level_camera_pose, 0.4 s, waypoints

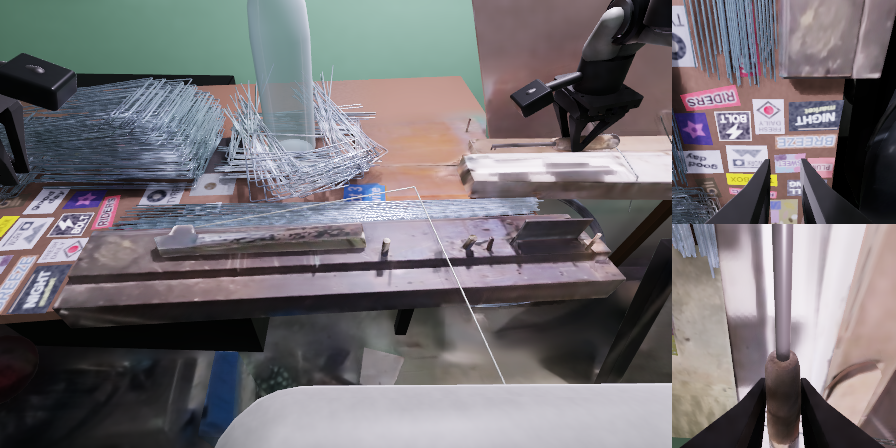R 381 289 463, 18 98 0, -5 1 100, 21. L -345 213 286, 1 100 1, 7 1 -100, 18. Base. Camera 369, 0 72 70, 100 0 0
R595572366518598500495501600021 L414553321501600501507501400018 B500500500

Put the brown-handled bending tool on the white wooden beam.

R595574366518598500495501600000 L414553321501600501507501400020
